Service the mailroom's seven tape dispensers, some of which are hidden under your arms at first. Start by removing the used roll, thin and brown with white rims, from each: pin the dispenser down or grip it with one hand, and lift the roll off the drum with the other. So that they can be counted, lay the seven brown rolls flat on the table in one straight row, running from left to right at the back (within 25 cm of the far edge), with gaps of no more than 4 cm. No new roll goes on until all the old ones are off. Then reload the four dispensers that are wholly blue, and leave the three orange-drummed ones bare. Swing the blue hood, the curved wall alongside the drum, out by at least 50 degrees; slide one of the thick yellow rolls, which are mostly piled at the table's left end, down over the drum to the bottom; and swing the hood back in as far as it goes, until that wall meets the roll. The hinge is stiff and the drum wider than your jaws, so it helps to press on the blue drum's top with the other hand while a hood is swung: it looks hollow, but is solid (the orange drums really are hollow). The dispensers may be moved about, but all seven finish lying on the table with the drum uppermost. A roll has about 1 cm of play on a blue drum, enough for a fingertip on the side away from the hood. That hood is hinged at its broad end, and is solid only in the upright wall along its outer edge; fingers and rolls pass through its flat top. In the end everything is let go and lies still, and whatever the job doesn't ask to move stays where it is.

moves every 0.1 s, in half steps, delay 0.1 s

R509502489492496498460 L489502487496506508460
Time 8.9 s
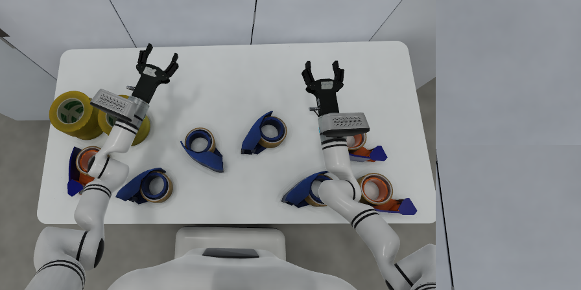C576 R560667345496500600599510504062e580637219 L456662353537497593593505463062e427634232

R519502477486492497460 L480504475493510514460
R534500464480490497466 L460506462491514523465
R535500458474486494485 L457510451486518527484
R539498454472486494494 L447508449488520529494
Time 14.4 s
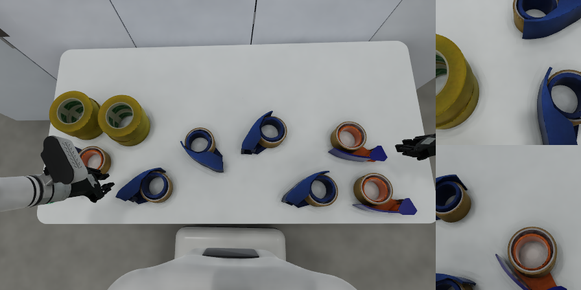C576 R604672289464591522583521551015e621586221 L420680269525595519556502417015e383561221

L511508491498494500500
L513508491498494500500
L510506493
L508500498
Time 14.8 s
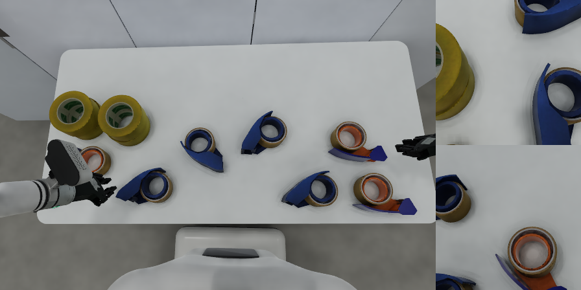C576 R604672289464591522583521551015e621586221 L421682267524595518560500420015e384561222

L504500500
hold
hold
hold
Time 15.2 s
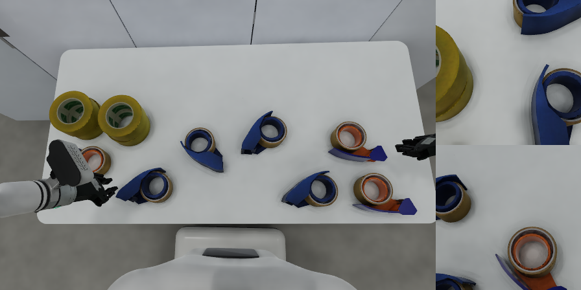C576 R604672289464591522583521551015e621586221 L421682267524595518560500420015e384562223

L512510507
L519520513
L531530522
L536536528
L536540526
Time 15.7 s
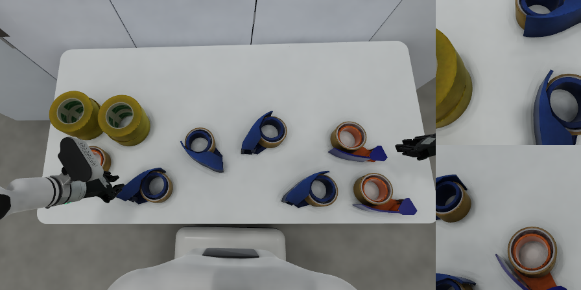C576 R604672289464591522583521551015e621586221 L425687270524595519561500421015e384566227

L531540520
L519532511e499546510
L512528505e498540500
L504528500
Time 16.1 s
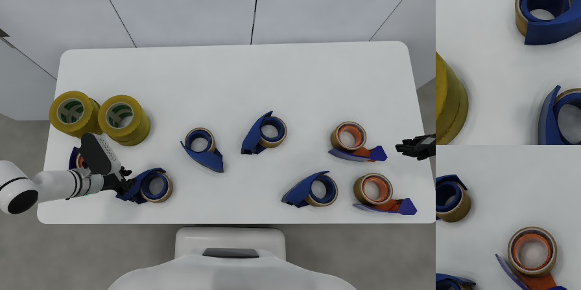C576 R604672289464591522583521551015e621586221 L430694274524595519560501420015e385575232

L502526498
L500518498
L500514498
L500516498
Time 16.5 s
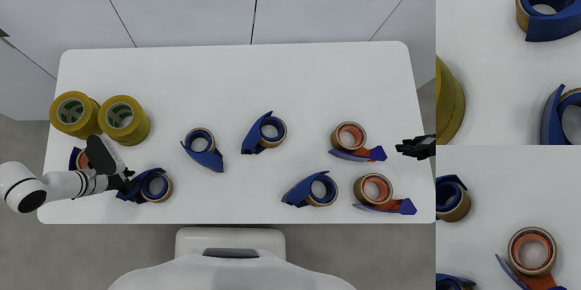C576 R604672289464591522583521551015e621586221 L431698274524595519560500420015e385580232

L500516498
L500514498
L498510500500498498485e498516492
L500508498500498498485e497514490
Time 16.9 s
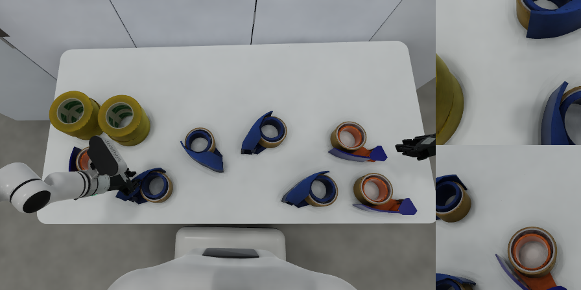C576 R604672289464591522583521551015e621586221 L431700274524595519560500420011e385582232

L498506498500498500494
L498504496
L498504496
L498504496
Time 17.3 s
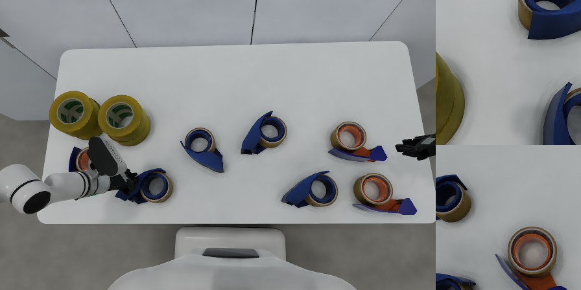C576 R604672289464591522583521551015e621586221 L431701274525595520561501421003e384583231

L498504496
L498504496
L498504496
L498504496
L498504496
L498504496
L498504496
L498504496
L498504496
R482500495496506502500 L498504496
R465500490492512502500 L498504496
R445500487488512501500 L498504496
R435500484486514501500 L498504496
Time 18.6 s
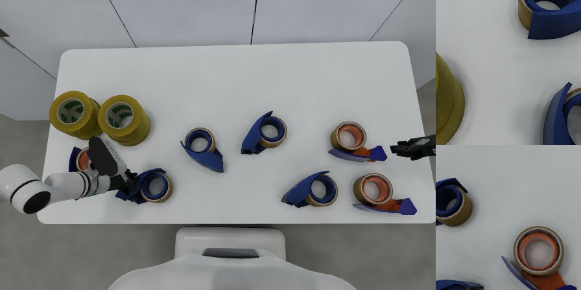C576 R599672288465591520587524544015e622585220 L431701274525595520561501421003e384583231

R427500484486514503500 L498504496
R427500484486514503500 L498504496
R429500486486514501500 L498504496
R427500486486516501500 L498504496
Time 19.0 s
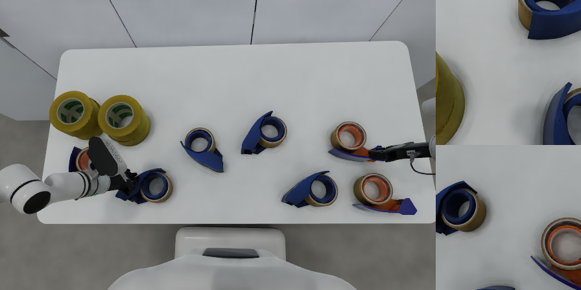C576 R586672284465593514591530528015e622583222 L431701274525595520561501421003e384583231

R427500486486516503500 L498504496
R427500486486514503500 L498504496
R425500485486514503500 L498504496
R423500485486514503500 L498504496
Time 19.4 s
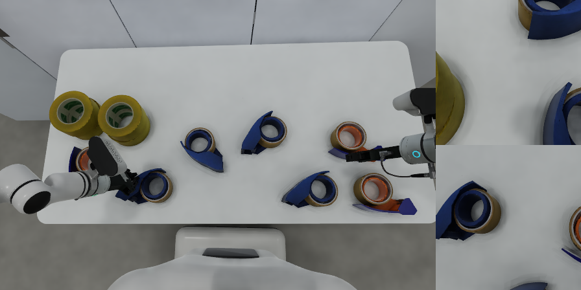C576 R572672281465594508594534511015e620583227 L431701274525595520561501421003e384583231

R425502485486514503500 L498494496
R425502485486516503500 L498486496
R425500485486516503500 L500476498
R425500485486514503500 L500470502
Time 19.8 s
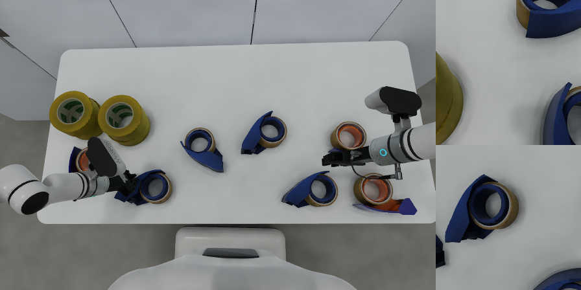C576 R557673279465593502593535493015e617584235 L431699274525595519561500421003e384582231

R425502483486514503500 L504470498
R427502482486516503500 L504470492
R425502481486516505500 L511476485
R425502483486514505500 L513482479
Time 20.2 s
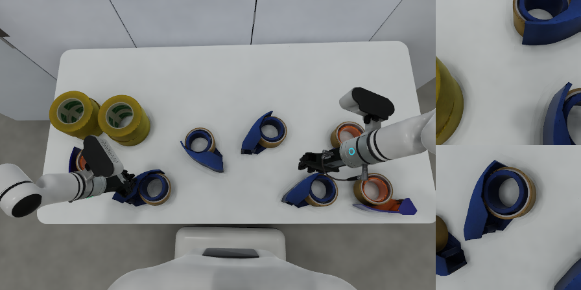C576 R543673276463593497590536476015e612587243 L432694272525595519561500421003e384577229

R425504481484516503500 L516490471
R427504484484516503500 L518494469
R429504484486516503500 L518500469
R429504484486518503500 L518504469
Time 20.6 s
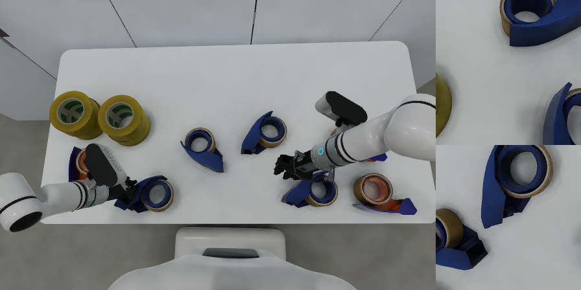C576 R528674272460591491585534460015e605590250 L434692267524595519561501421003e383577227

R427504480486516505500 L520510471
R427506480484516505500 L518514473
R429506480484518503500 L513520483
R429506480486518503500 L509522491
